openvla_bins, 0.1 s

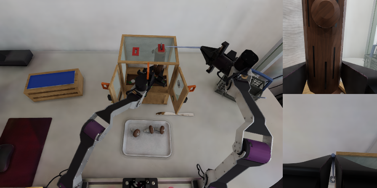R 278 -207 687, -59 -69 41, -1 52 86, 6. L 97 -142 834, 53 -73 43, 85 46 -28, 51. Camera 848, 1 -52 -85

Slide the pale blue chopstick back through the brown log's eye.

126 128 128 128 128 128 0 128 128 128 128 128 128 30
